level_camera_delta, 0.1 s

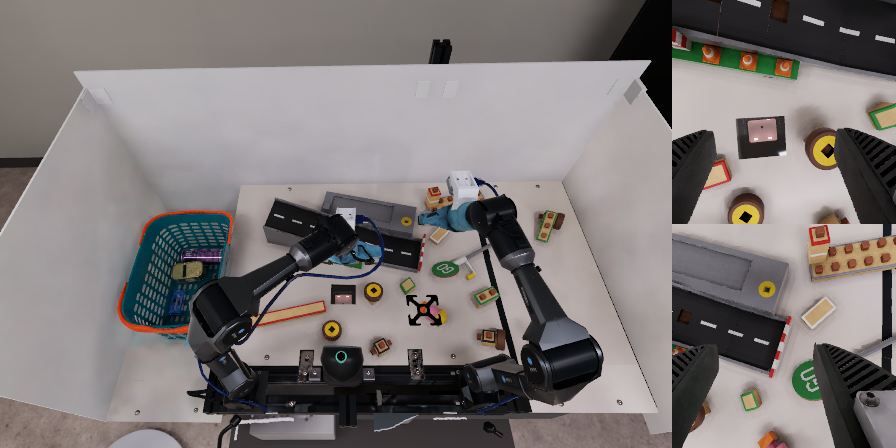R 242 766 523, -12 84 53, 99 9 9, 66. L 16 854 462, 10 95 30, 99 -8 -8, 81. Camera 1006, -2 83 56, 100 2 0

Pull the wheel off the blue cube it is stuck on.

R524491478509496495501 L530522488498501503499
